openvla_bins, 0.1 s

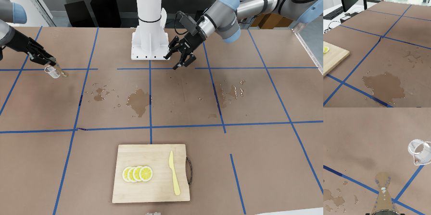R -538 -230 657, 25 24 94, -51 -79 34, 46. L 40 -206 623, -69 60 40, -50 -80 34, 69. Camera 704, 5 -42 -91

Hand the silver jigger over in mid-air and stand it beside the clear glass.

126 131 136 128 128 128 17 128 128 128 128 128 128 200
